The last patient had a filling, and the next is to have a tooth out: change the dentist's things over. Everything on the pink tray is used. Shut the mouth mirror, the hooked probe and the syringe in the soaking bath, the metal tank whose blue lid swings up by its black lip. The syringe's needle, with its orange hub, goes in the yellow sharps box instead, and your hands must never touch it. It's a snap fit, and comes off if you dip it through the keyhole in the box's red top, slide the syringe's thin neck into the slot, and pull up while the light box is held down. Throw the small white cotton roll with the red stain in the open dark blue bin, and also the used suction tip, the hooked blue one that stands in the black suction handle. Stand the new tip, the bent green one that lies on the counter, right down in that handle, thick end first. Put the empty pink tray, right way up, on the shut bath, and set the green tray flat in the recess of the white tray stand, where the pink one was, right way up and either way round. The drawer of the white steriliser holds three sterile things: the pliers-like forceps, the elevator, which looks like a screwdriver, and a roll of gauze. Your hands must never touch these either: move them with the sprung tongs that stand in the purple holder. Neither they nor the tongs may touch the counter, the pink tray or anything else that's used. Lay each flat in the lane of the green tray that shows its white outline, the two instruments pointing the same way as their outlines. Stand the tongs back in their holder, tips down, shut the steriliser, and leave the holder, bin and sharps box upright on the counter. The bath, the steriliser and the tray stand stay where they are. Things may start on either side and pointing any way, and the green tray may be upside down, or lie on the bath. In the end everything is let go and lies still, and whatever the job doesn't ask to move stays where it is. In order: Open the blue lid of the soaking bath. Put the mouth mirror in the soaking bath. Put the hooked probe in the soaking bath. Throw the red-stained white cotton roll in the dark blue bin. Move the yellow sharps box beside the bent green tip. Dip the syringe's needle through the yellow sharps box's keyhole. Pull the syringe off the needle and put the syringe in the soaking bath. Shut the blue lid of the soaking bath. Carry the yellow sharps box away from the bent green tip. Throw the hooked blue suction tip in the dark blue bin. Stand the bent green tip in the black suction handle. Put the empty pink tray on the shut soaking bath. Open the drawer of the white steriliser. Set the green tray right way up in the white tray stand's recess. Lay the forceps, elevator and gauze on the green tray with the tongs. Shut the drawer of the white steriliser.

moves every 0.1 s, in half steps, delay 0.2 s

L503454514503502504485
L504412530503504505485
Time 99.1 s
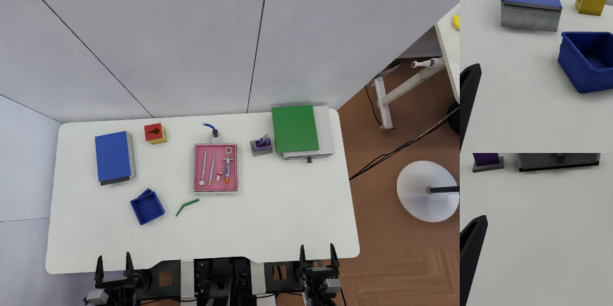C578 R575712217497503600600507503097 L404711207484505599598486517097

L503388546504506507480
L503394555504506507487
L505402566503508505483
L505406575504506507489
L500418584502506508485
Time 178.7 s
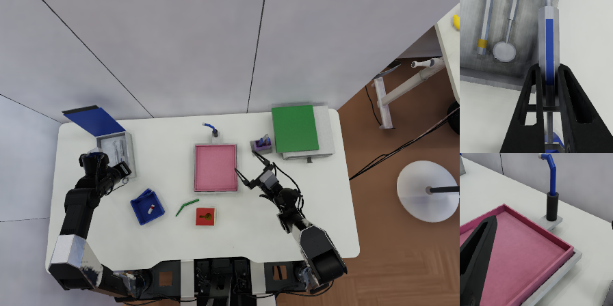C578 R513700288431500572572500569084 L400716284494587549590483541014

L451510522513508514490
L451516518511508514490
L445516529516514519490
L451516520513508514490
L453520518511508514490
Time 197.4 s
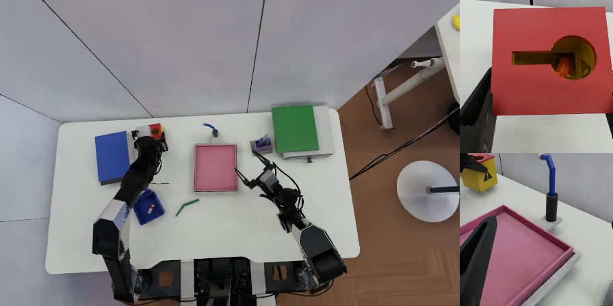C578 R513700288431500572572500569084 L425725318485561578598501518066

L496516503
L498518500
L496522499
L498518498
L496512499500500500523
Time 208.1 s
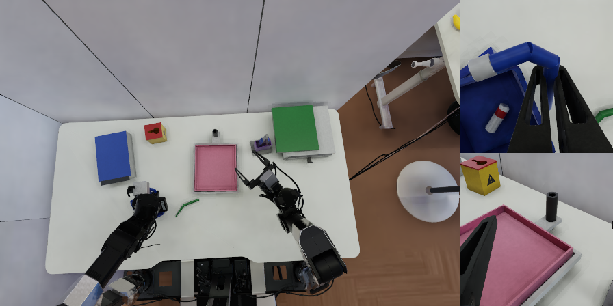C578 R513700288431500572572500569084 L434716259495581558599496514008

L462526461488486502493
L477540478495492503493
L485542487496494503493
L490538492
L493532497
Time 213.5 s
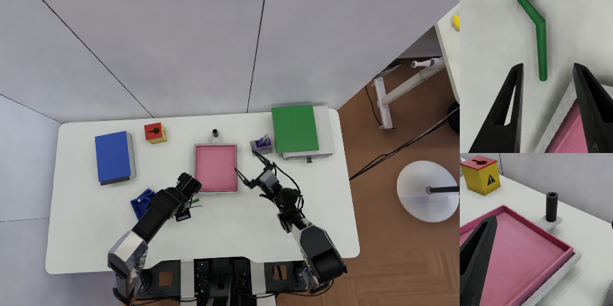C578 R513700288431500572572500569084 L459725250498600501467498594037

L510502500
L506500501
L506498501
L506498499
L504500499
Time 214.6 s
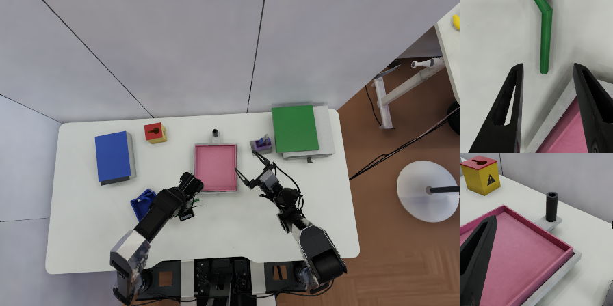C578 R513700288431500572572500569084 L461727251501600502463498593032

L493546495
L493540497
L494526499498500502478
L494510499498500502478
L494502501500500502490
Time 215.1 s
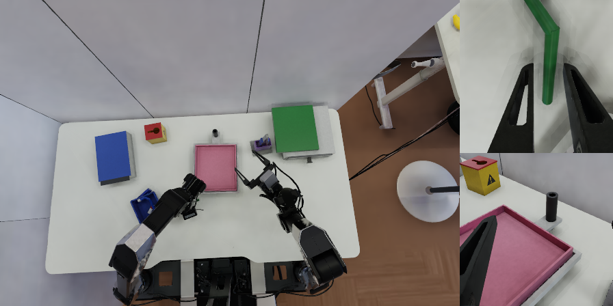C578 R513700288431500572572500569084 L462738250500600500464500593011

L496500501500500500493
L496500501500500500493
L496502501500500500493
L498486498
L499470496
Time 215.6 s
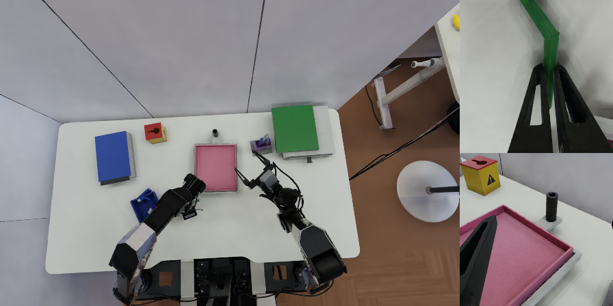C578 R513700288431500572572500569084 L461738250500600500464500593008

L502450498
L504436501
L505454503
L505480505
L504496501
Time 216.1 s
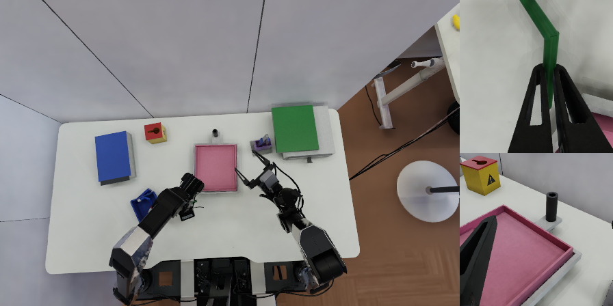C578 R513700288431500572572500569084 L461729250500600500464500593008

hold
hold
hold
hold
hold
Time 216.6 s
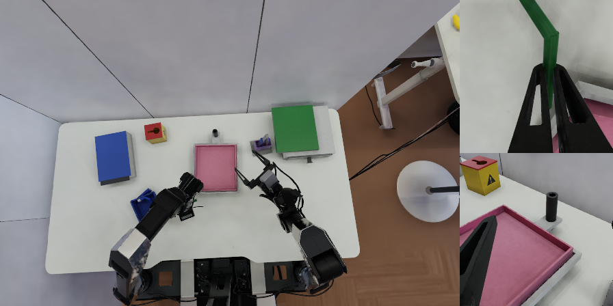C578 R513700288431500572572500569084 L461729250500600500464500593008

hold
L505492513509512506493
L507484527521524512493
L515478534527528513493
L517476533527528511493
L517476535525528511493
L515476534525528511493
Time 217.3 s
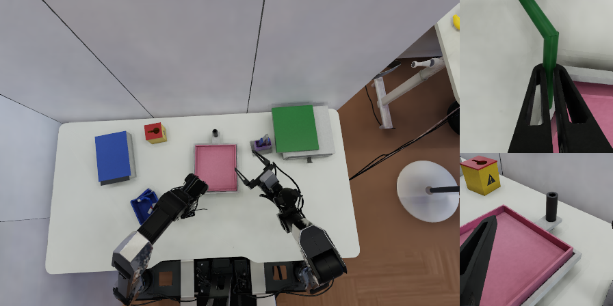C578 R513700288431500572572500569084 L462725256492598516481483597008

L515478534525528511493
L514478532525528511493
L514480532525528511493
L512478530525528511493
L512480530525526511493
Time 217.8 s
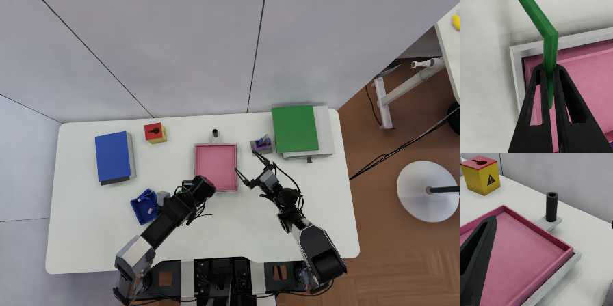C578 R513700288431500572572500569084 L465720265488591539508462592008

L512480530525526511493
L512482530525528513493
L510482529525528513493
L508484529525526511493
L504484532525524511493
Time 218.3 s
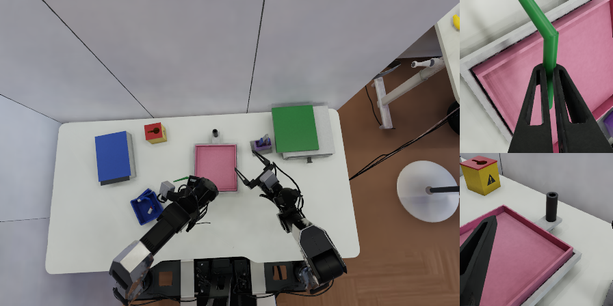C578 R513700288431500572572500569084 L468715273491579560535446576008

L504486532525524511493
L506486531525526511493
L506488529525526513493
L504488532525524511493
L504490532523524512493
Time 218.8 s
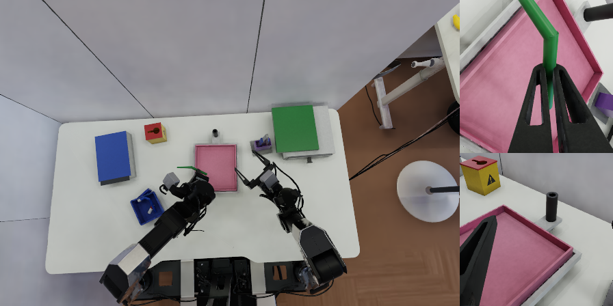C578 R513700288431500572572500569084 L472711281501563577558436551008

L504490532523524512493
L504490532525526511493
L504492532525526511493
L502494532525524511493
L502496532523524512493
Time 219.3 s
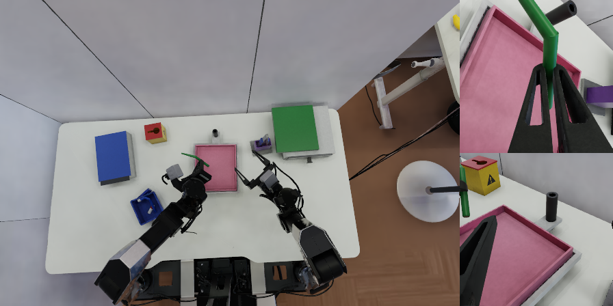C578 R513700288431500572572500569084 L475708289515546588574436521008

L502496532523524512493
L503500534523524514493
L505502534523526514493
L505502534523526514493
L503502534523524514493
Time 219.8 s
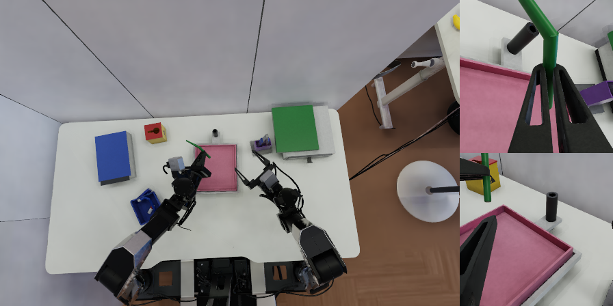C578 R513700288431500572572500569084 L478704297533528590582443488008

L503500534525524511493
L503500536525524511493
L503500536523524512493
L503500538523524514493
L503496538525524513493
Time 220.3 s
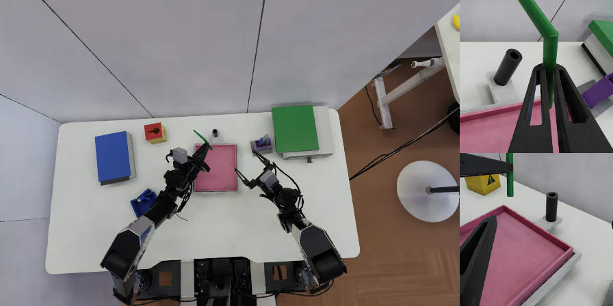C578 R513700288431500572572500569084 L481704304551515584581459458008

L503496538527526511493
L503498538525526511493
L503502538525524511493
L503502538525524511493
L499502525514514507493
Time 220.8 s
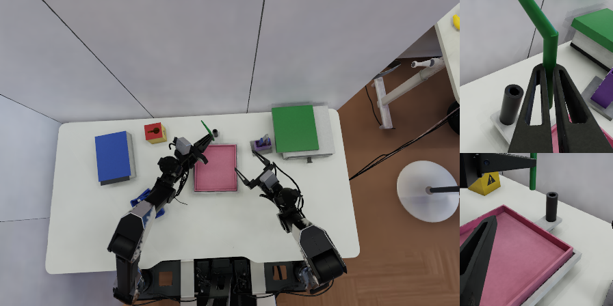C578 R513700288431500572572500569084 L485703311570504571571479432008

L496502523511510506493
L504500520516516509493
L503496524518514507493
L495498517509506504493
L496510511503504504493
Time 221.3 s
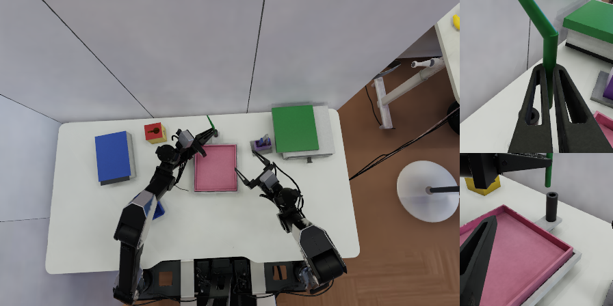C578 R513700288431500572572500569084 L486703317579500561561495421008

L497512507504504501493
L497510507506504501493
L497518507505502503493
L495512507
L495502505
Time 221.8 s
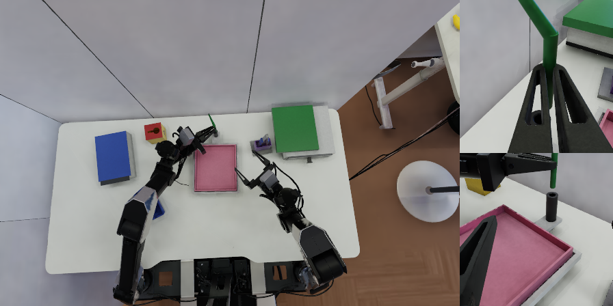C578 R513700288431500572572500569084 L487707318581501558558498419008

L495496503
L494496501
L496496501
hold
hold
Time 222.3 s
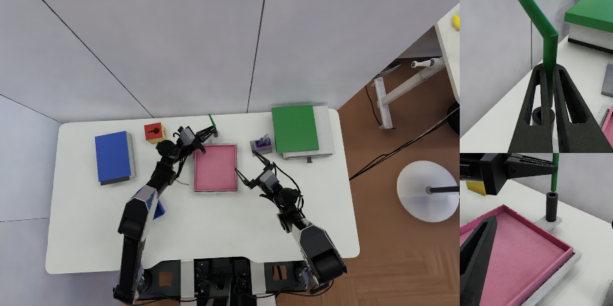C578 R513700288431500572572500569084 L487707318581500558558498419008

hold
L498502500502502500493
L496502499
L496508501
L500514500
L502518498
L502520498
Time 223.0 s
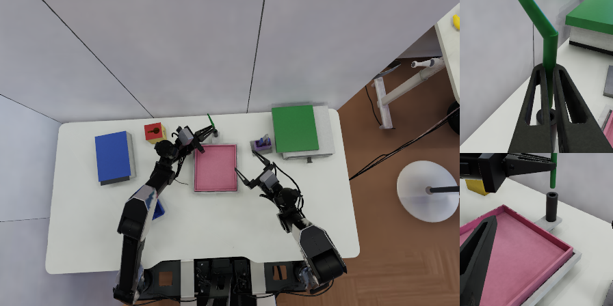C578 R513700288431500572572500569084 L486707319582499558558500418008

L502518500
L502520500
L502518498
L502518498
L500518500
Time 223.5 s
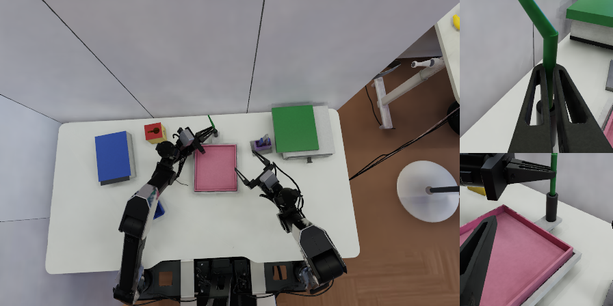C578 R513700288431500572572500569084 L486711318582499558558500418008

L500520500
L500516500
L500510500
hold
hold
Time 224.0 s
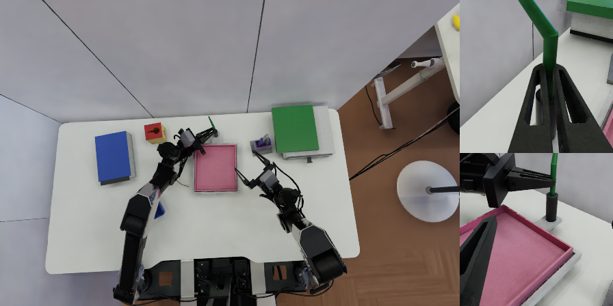C578 R513700288431500572572500569084 L486713319582499558558499418008

hold
R528508498491508496489 L500502500498500498523
R558518497484516491489 L500502500498500498523
R568510495484520493493 L500502498500500500518
R575502495486520493492 L483500485493498507500
R576506495484522491492 L466498472487498515500
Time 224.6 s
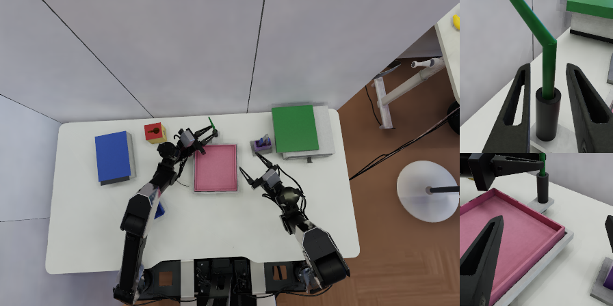C578 R520705288436510577577503564073 L486713318582499558558499418030

R573504496486520493495 L460490471489498514500
R573502496486520493487 L470476473490492510500
R579506497484522491488 L482488471486486511500
R571504498486520493493 L490494471485486509500
R573502498487520494495 L497496472485486507500
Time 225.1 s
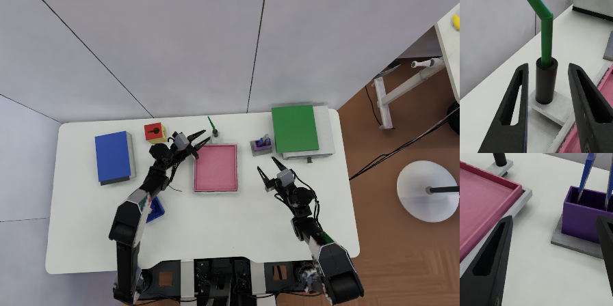C578 R536710287450528582586506550055 L478714313577515562563497422030

R577506497484522493495 L498494472483482507500
R573504498486520493500 L501492473485482507500
R573504498486520493494 L500488471487482507506
R577508497484522491495 L498494472485480507506
R571508498484520491500 L499494474485484507500
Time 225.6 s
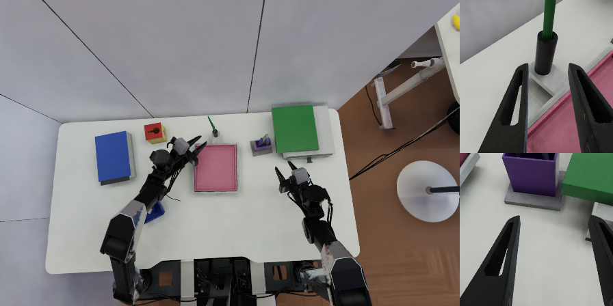C578 R552714286465543583593507536048 L475714308565528571575492435032

R573508498484520493500 L501492473485484507500
R577512499482522491500 L497490472485480507500
R573512498484522491500 L501488473487484507500
R573512498484520491500 L501488473487484507500
R577518497482522491500 L497492474485480507500
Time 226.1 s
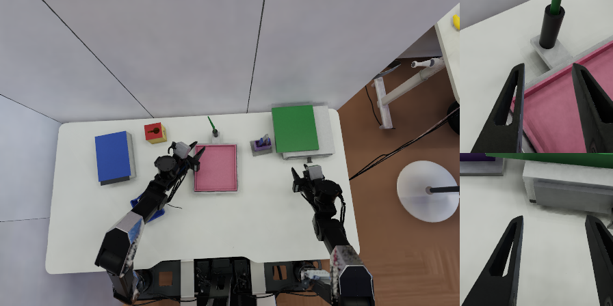C578 R569719284484560578598504518046 L473714302548544576587490451035

R573516498484520493500 L501490475489484506500
R543510500491512496500 L501484473487480509505
R520506500496506499500 L496486470482474510505
R506502501 L499484465480474510500
L499482465482474510500
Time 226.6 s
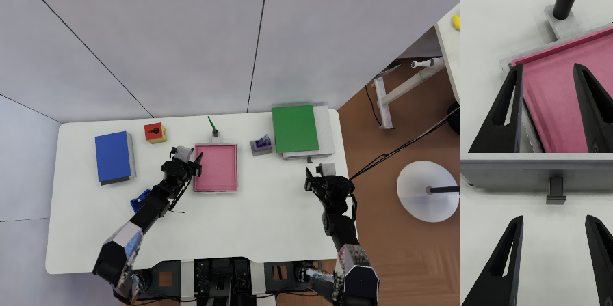C578 R579721284494566574600501508046 L470715295527560575596491472040

L504484479491486506500
L505486483491488506500
L496492480489482506500
L500490480489484506500
L506494487493492504500
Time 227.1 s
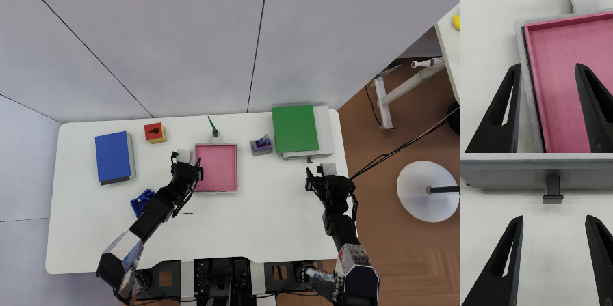C578 R580721284494567574600501508046 L468712290512569572599495489040

L504494491495492503500
L500494488493490504500
L501494484491488506500
L501494485493488505500
L506494489495492503500
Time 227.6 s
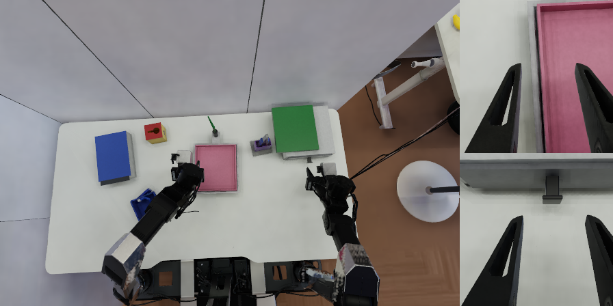C578 R580721284494567574600501507046 L466712287502575566600498499040

L505494493
L506494499
L504496499
L504496499
L504496497
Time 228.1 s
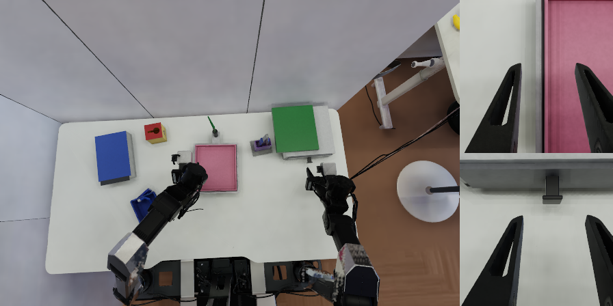C578 R580721284494567574600501507046 L466712286498577564600500503040

L504498497
hold
hold
hold
L498530502500500500481
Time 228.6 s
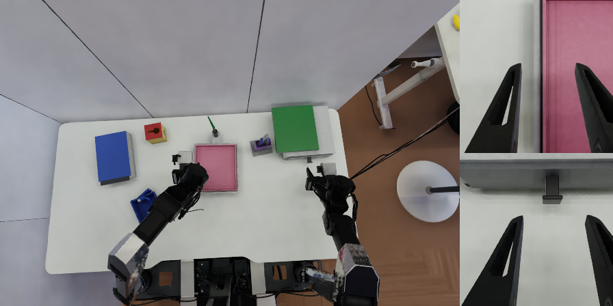C578 R580721284494567574600501507046 L467711285498576564600500503040

L496560503500500500481
L494554499498500502488
L493556497
L498556500
L495544497
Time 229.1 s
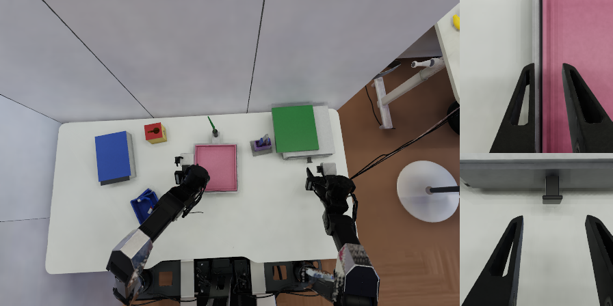C578 R580721284494567574600501507046 L468721286499576565600499503021

L495534497
L496530501
L496522501498500500480
L496512499498500500480
L496504501500498500491
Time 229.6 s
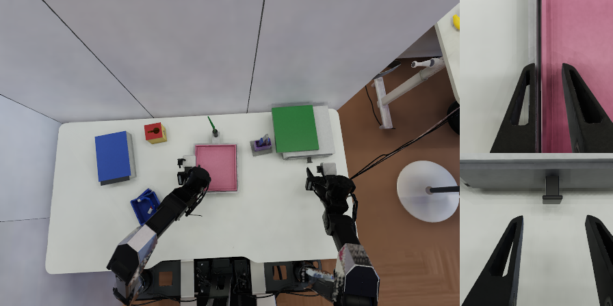C578 R580721284494567574600501507046 L468728286499576565600499503009

L496502501
L496502501
L496502501
L500468498
L502432498
L504442499
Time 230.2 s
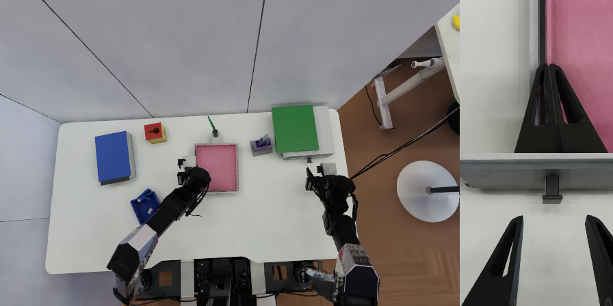C578 R580721284494567574600501507046 L467727285497577563600501503003

L505462507505502497498
L503486504
L502492502
L502492502
L502490502
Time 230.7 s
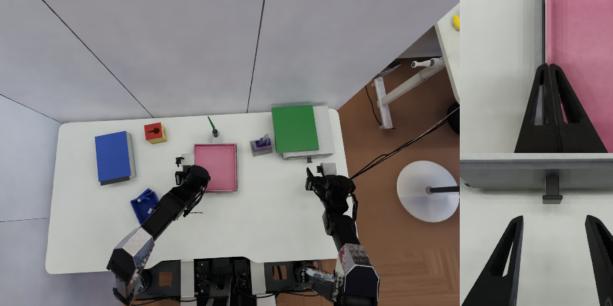C578 R580721284494567574600501507046 L467722285497577564600501503003

L502492502
L502492502
L500494502
L500496502
hold
hold
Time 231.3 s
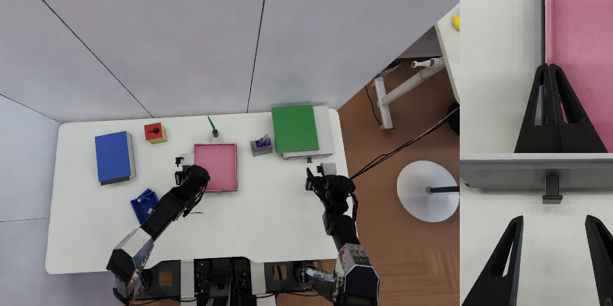C578 R580721284494567574600501507046 L467721285498577564600501503003

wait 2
L470496504500498500498
L442490505500496500498
L420486506500492500498
L415488505500492500498
L417492504
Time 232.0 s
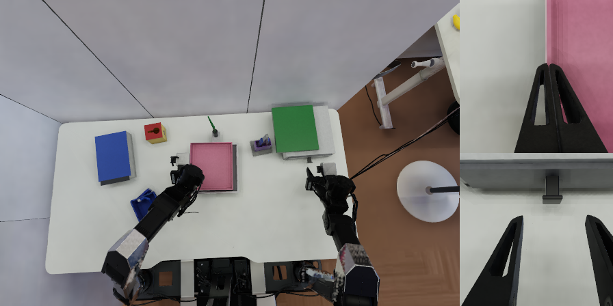C578 R580721284494567574600501507046 L459719286497576565600500504003

L421494503498494500498
L421492501498494498498
L421494501498494500498
L421492501500494500498
L423496503500494500498
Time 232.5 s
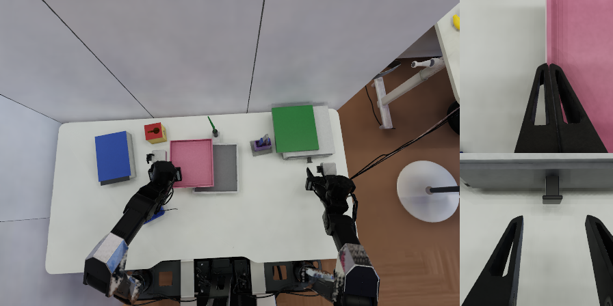C578 R580721284494567574600501507046 L441716287495576565600500507003

L421498501498494500498
L423498501498494500498
L421498501498494498498
L421498501500494498498
L421500501500492500498
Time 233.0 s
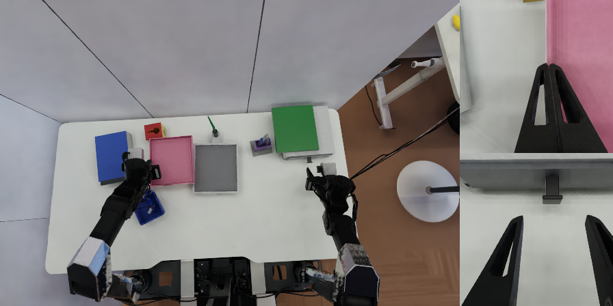C578 R580721284494567574600501507046 L422714289494576564600500510003

L421500501498494500498
L421502503498494500498
L421504501498494500498
L423504503498494498498
L421504503498494498498
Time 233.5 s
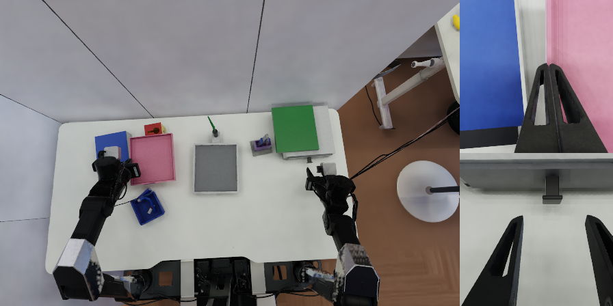C578 R580721284494567574600501507046 L406713289491576564599501513003

L423506501498494498498
L423508501498494498498
L421508501498494500498
L423508503498494500498
L423510503498494498498
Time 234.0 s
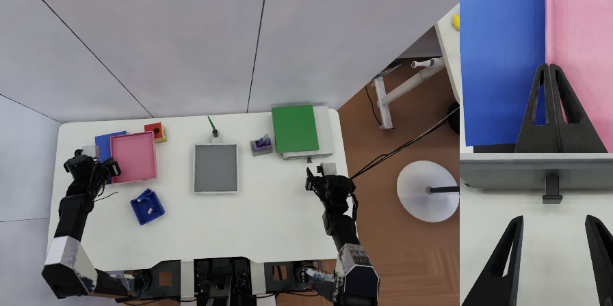C578 R580721284494567574600501507046 L386713290489576564599500516003

L425510503498494498498
L429510502498494498498
L451508502
L465518501
L476524501500498498498
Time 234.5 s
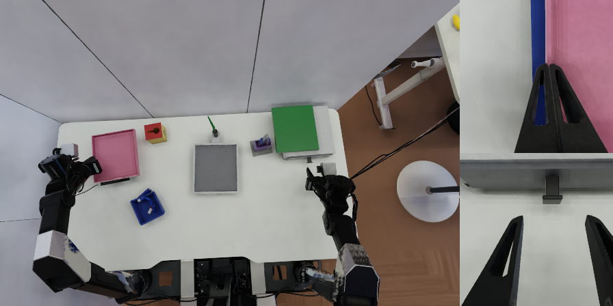C578 R580721284494567574600501507046 L372714291487577563598500520003

L475528499
L481528498
L487522496
L495522497
L500522498
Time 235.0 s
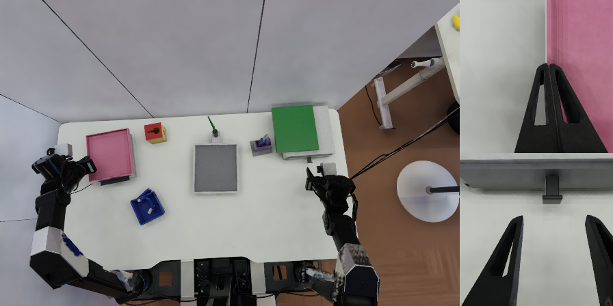C578 R580721284494567574600501507046 L367717292487576564598500520003

L501524496
L501526496
L501524496
L502518498498500498522
L502512498498500498522
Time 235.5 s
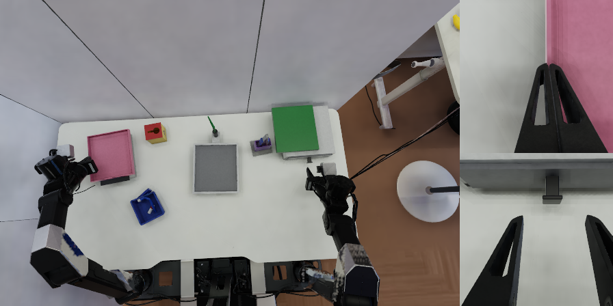C578 R580721284494567574600501507046 L367721292487576564598500520005

L501512496498500498516
L503512495
L503514493
L503512493
L501510496
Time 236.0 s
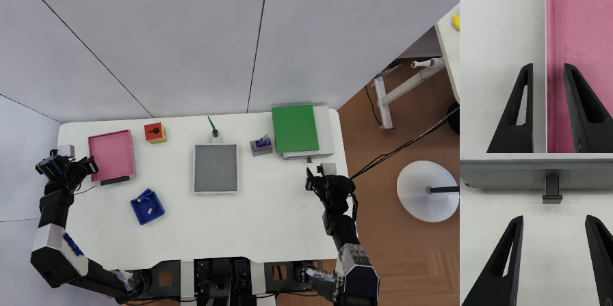C578 R580721284494567574600501507046 L367721292486575564598500520024

L502506498
L500504498
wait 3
R497518517490500500492
R494538534479498498492
R494550542477498498493
R493558538479498498500
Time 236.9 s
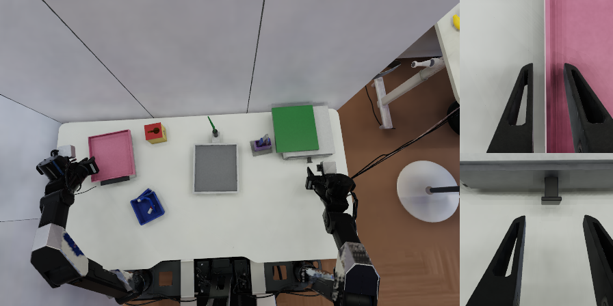C578 R580723286495570571600501507039 L367721292487576564598500520024

R495552525488498500500
R495546517494498501500
R495528507498500500464
R496516501498500500464
R496506499498498500478
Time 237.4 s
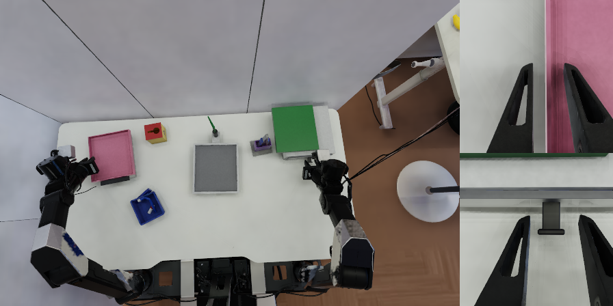C578 R580732292494576565600501508022 L367721292487576564598500520024

R498504500498500498483
R498504500500500500482
R500506498498500500482
R502502479
R504500458
R505500432496500499490
R508500417494500499490
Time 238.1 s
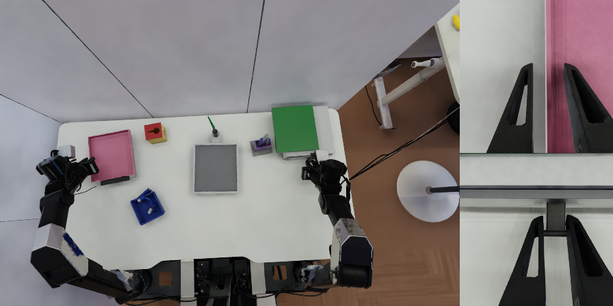C578 R579732291494575566600501508018 L367721292487576564598500520024

R506500425492500500490
R505500424492500500490
R506500419492500500490
R506500427492500500490
R506500425492502500490
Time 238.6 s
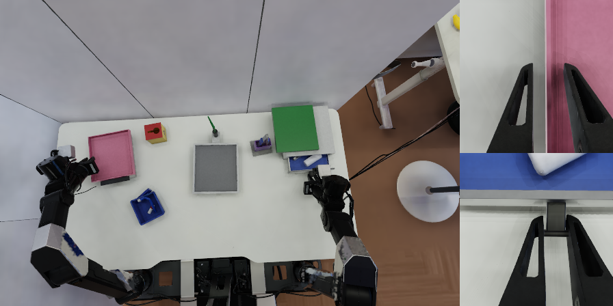C578 R581732274495578562600500508018 L367721292487576564598500520024

R506500419492502500490
R506502425492500502490
R505500424494500501490
R506500417494502499490
R506502425494502499490
